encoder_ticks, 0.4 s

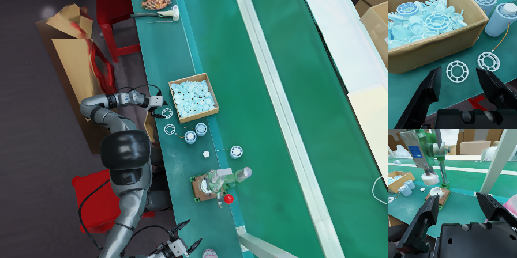R joints 80 -73 -23 -21 76 -46 33, 169 -270 180, 88 41 -25, 41 -91 -6, 72. L joints 57 49 31 -28 -40 12 -26, 140 279 42, 70 -23 -67, -32 -95 0, 63. Camera 188 -177 1196, 6 28 -96, 98 -20 0
2959,1214,1788,1806,2916,1522,2419,72,2691,2600,2397,1734,1591,2190,1757,63

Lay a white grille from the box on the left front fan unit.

2959,1214,1788,1807,2917,1522,2420,72,2652,2593,2354,1769,1619,2176,1759,62
